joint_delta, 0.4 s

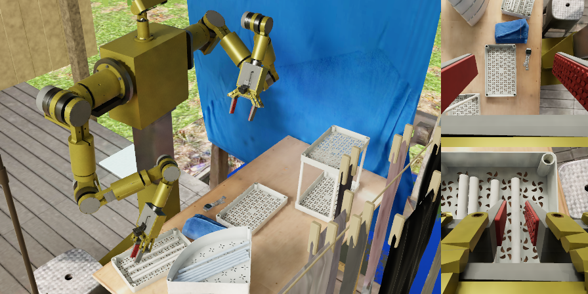R joints -92 87 -146 108 -11 -133 -20, 235 -397 35, -16 -47 -87, -94 33 -1, 22. L joints -145 -99 128 -116 -65 127 3, 359 104 417, -3 -42 -91, -100 7 -1, 80. Camera 1217 -1297 1401, -46 68 -56, 83 56 0

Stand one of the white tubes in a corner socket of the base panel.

R491505512489484515483501 L504501503495501500498503
